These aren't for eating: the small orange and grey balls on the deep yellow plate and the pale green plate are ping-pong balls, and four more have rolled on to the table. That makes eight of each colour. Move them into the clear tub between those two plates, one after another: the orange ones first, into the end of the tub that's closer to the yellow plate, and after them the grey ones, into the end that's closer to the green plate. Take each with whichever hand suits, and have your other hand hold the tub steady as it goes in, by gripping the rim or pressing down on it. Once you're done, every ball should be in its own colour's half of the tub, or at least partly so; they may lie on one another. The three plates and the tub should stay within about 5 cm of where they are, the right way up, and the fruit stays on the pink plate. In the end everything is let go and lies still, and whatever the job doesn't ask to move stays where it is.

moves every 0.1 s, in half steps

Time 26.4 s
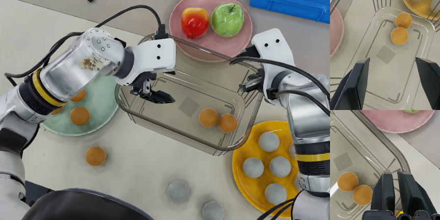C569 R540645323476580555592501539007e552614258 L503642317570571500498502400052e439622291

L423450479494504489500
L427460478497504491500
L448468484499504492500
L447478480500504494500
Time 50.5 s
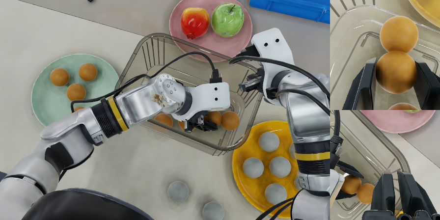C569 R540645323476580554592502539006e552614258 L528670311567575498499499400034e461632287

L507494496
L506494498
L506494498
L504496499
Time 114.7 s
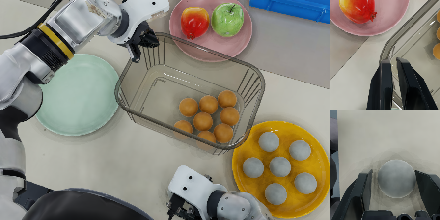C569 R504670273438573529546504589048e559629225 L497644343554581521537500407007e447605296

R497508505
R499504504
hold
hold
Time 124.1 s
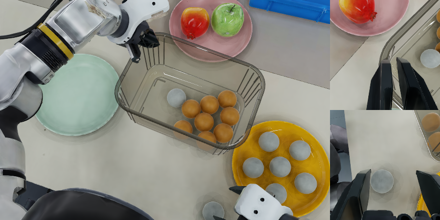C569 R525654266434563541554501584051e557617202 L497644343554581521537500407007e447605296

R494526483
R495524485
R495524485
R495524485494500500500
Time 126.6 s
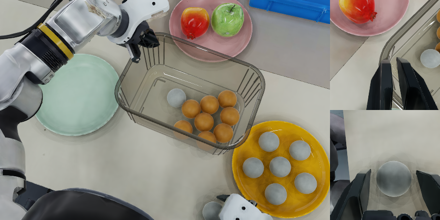C569 R521668264434564539553502585051e555624202 L497644343554581521537500407007e447605296

R494518502
R495516504
R496510501
R498504501
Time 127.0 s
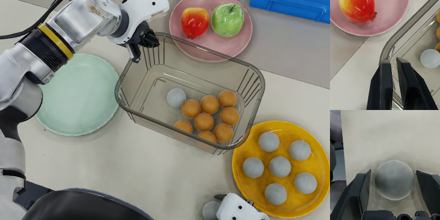C569 R520670265434564539553502585051e554626203 L497644343554581521537500407007e447605296

hold
hold
hold
R498500501501498497472
R500500500502498499472
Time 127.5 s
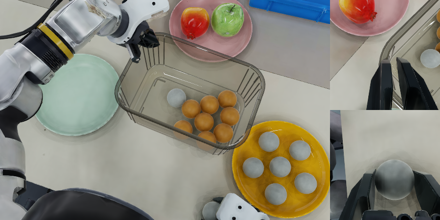C569 R521670265434564539553502585036e554626203 L497644343554581521537500407007e447605296

R500500500502500499484
R500500500500500500492
R499500498500500500492
R500500500500500500491
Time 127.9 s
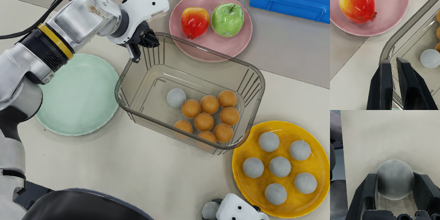C569 R520670265434564539552502585033e554626203 L497644343554581521537500407007e447605296

R487470506501498502490
R475440515503494503490
R469404527505492509490
R468386536508492512490
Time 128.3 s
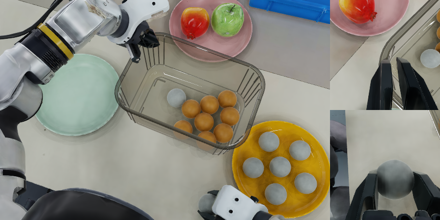C569 R517659268432562539549499587033e557623207 L497644343554581521537500407007e447605296

R472380543507492515490
R477382546507492515490
R485398562504496511490
R488414578499498511490
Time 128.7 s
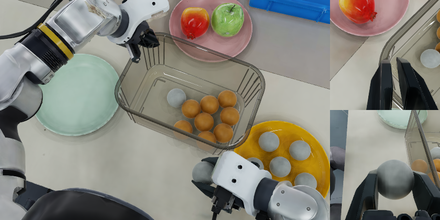C569 R513638279426555540543493590033e561620219 L497644343554581521537500407007e447605296

R492452585494504508490
R495486580488508508490
R499504578489510504490
R504504556494508500490
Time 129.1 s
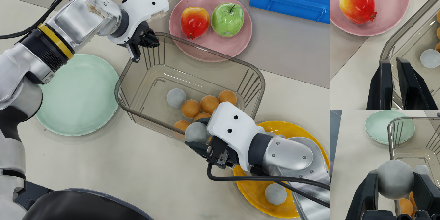C569 R510633293424553539545498589033e561621236 L497644343554581521537500407007e447605296

R502516556494510496490
R496520565494510496490
R489520582497510497490
R501518559496510495490
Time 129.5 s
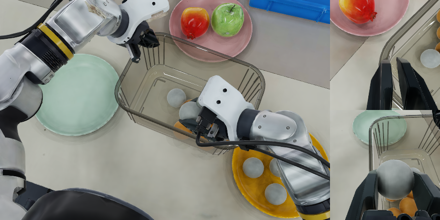C569 R508636303427555540548501588033e558622246 L497644343554581521537500407007e447605296

R496524556496510495490
R491530562497512492490
R483534575497512492490
R495524554499510492490
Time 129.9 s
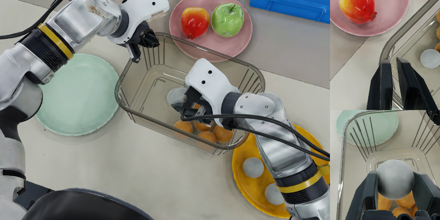C569 R505643312430559541552502585033e552623253 L497644343554581521537500407007e447605296

R494528551497510492490
R487534555497512491490
R476540567497512491490
R491526549499510492490
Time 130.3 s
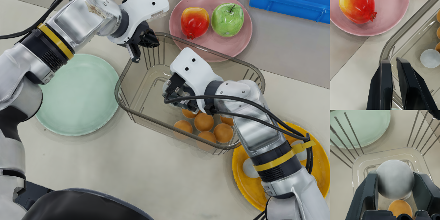C569 R501650320435563542557504582033e546625260 L497644343554581521537500407007e447605296

R494532544499510490490
R488540546498512488490
R479546549497510486490
R492534540498510488490
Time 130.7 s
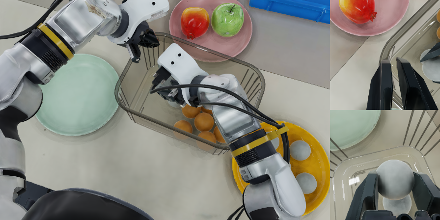C569 R498659327441568543561504579033e539626264 L497644343554581521537500407007e447605296

R500528525499506490490
R503526516502504493490
R502524512502504493490
R501520508503502495490
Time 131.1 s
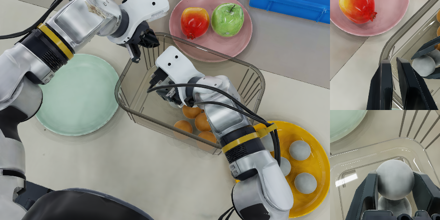C569 R498665328445571543564503577033e535626266 L497644343554581521537500407007e447605296

R500514506501502496490
R501510508
R499508509503500495490
R499508509
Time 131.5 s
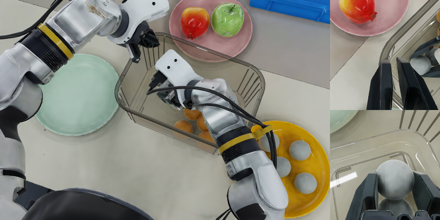C569 R499669328447573543565502576033e534627266 L497644343554581521537500407007e447605296

R498508507503500495490
R498506507
R498500507
R499500504
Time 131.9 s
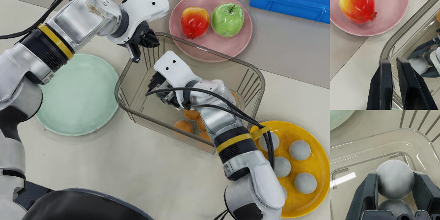C569 R498670329447572544565501576033e533628266 L497644343554581521537500407007e447605296

hold
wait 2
R501498502
R501496502
R501496502
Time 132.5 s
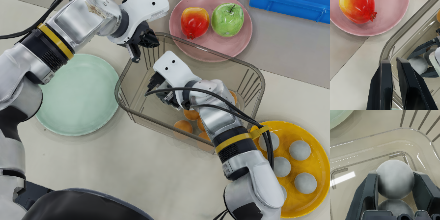C569 R498670329448573544565501576033e533628266 L497644343554581521537500407007e447605296

hold
hold
hold
hold
R501498502500500500520
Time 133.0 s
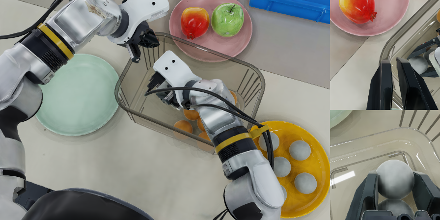C569 R498670329448573544565500576035e533628266 L497644343554581521537500407007e447605296

R501498502500500500520
R499498503500500500513
R496496501
hold
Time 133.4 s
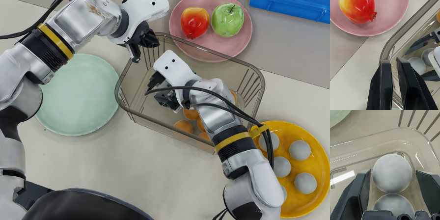C569 R498670329449574544565500576051e533627266 L497644343554581521537500407007e447605296

hold
hold
R508474493
R516450486
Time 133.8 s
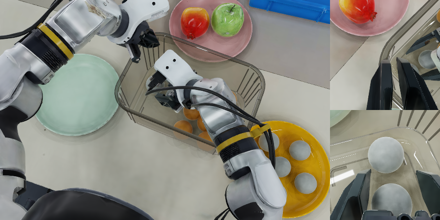C569 R500668329450574544565499576051e534627266 L497644343554581521537500407007e447605296

R529432480
R534428476500502506500
R554424467501504508500
R563416462501504510500
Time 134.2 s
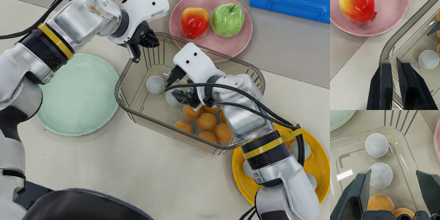C569 R510656325451573547567498574051e544623262 L497644343554581521537500407007e447605296

R571416455501506510500
R575420452499508509500
R582422449501510508500
R586428448501512508500
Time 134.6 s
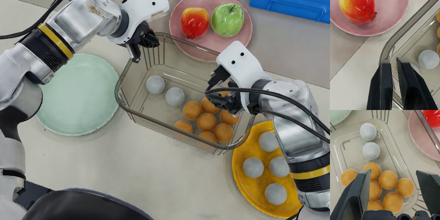C569 R526642317452572550572499570051e555616253 L497644343554581521537500407007e447605296

R577444451503512508500
R565462455501512508500
R562470458500510506500
R565488460499512504500
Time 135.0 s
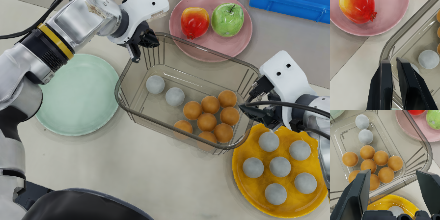C569 R539636309455572553577501564051e561613243 L497644343554581521537500407007e447605296

R565506460501514504500
R561516461501514504500
R549532469503512501500
R539546477503512501500
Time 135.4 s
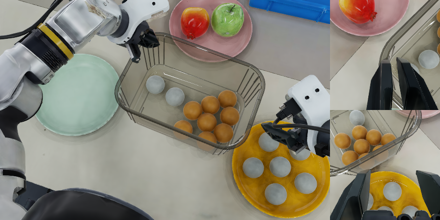C569 R548642301458573554581503558051e563614233 L497644343554581521537500407007e447605296

R530554482502512499500
R524532490504510499500
R516526492504508499500
R516528492504508499500
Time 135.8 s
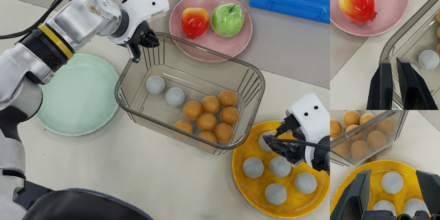C569 R551651299461573556584503555051e563617229 L497644343554581521537500407007e447605296

R514532491502508499500
R511524496504506499500
R511520496501506497500
R511516496
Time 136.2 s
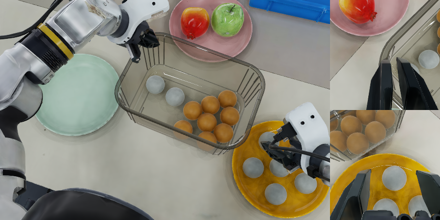C569 R551655297462573557585503553051e563619227 L497644343554581521537500407007e447605296

R513516496
R511518494
R513518494499506498500
R513520494499506498500
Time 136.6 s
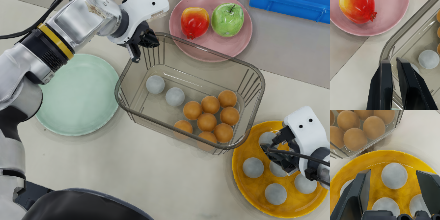C569 R552658297463573558585502552051e562620227 L497644343554581521537500407007e447605296

R511512496
R509506497
R511504496
R509504497
R511504496
R511504496
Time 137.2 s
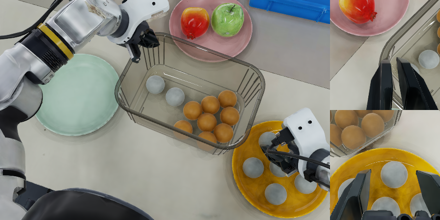C569 R552659297463573558586502552051e562621226 L497644343554581521537500407007e447605296

R508502497
R506500498
R504498499
hold
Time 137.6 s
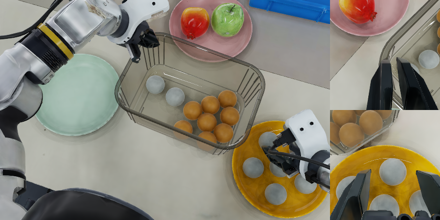C569 R553659296464573558586502551051e562621226 L497644343554581521537500407007e447605296

hold
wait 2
R496518506500498500500
R493530511502496499500
R494540513499494498500
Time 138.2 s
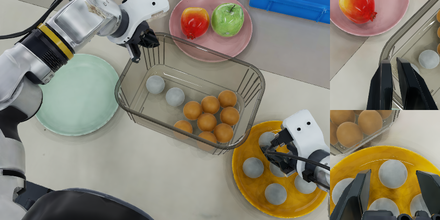C569 R552662298464573558586501552051e562622227 L497644343554581521537500407007e447605296

R495534510499494498500
R496528508499494498500
R496524506
R496520506499496498500
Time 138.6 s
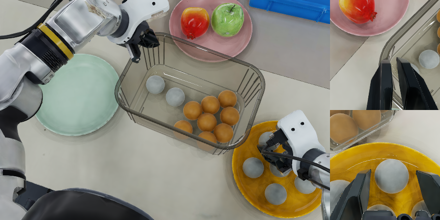C569 R552666299463573558585500553051e561625229 L497644343554581521537500407007e447605296

R494518506
R494518506499496498500
R494518506502494499500
R495512504
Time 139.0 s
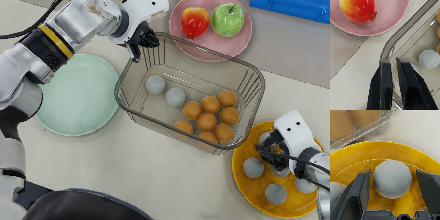C569 R552669300463573558584499555051e560626230 L497644343554581521537500407007e447605296

R494506502
R496504499
R496504499
R496504499
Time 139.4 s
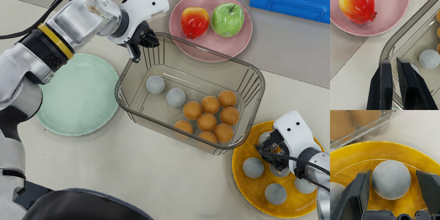C569 R552669300463573558583499555051e560627230 L497644343554581521537500407007e447605296

R494504500
R496502499
hold
hold
hold
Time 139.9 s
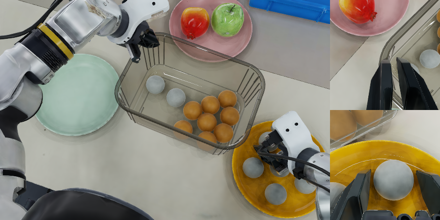C569 R551670300462573557583499556051e560627230 L497644343554581521537500407007e447605296

R498500501500500500472
R498500501500500500472
R500500500500500500484
R500500500498500501492
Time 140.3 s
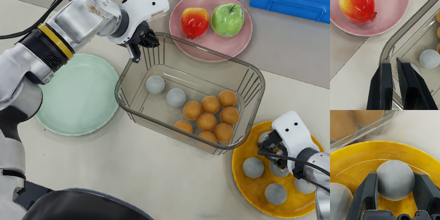C569 R551669300462573557583499556033e560627230 L497644343554581521537500407007e447605296

R500500500500500500492
R500502500499502498492
R500470500497494497490
R498438501493486498490
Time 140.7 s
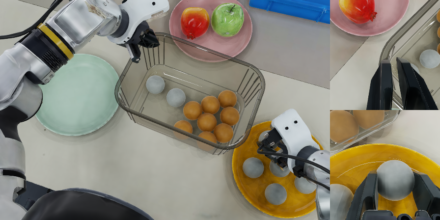C569 R551666301462574556582498558033e560625231 L497644343554581521537500407007e447605296

R496400501491478497490
R491388499486476496490
R478382497484472495490
R471388495483472493490
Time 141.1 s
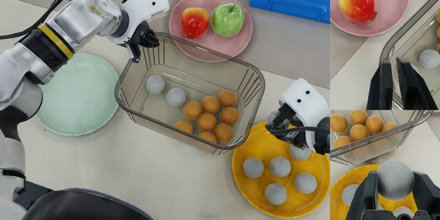C569 R548644303456577545571499571033e562614238 L497644343554581521537500407007e447605296

R458424499482476491490
R447456505482480491490
R440476509483480493490
R435496515487480492490
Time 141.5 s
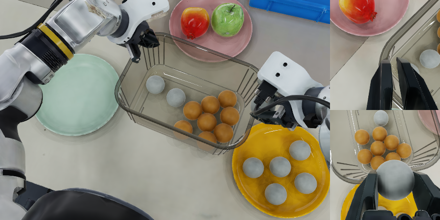C569 R537634304454583532558501581033e560607247 L497644343554581521537500407007e447605296

R436518517486484490490
R432530518486486490490
R460518513493492492490
R464524512496494493490
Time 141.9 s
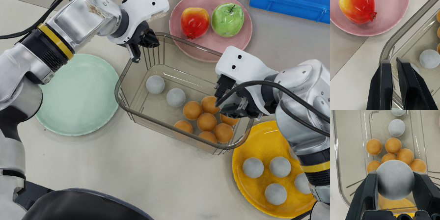C569 R526638307454586521550505586033e555608256 L497644343554581521537500407007e447605296

R456532515495490491490e475498532
R441542518492488490490e463500542
R462528513494492494490
R461536509494492494490
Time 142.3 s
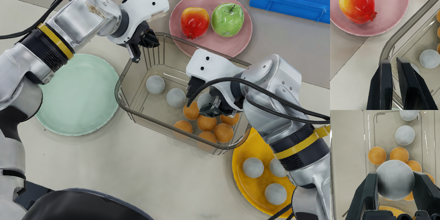C569 R518645309458589515544506590033e550609261 L497644343554581521537500407007e447605296

R455538511494492494490
R441548513495488491490
R468532513497494492490
R473536513499496490490
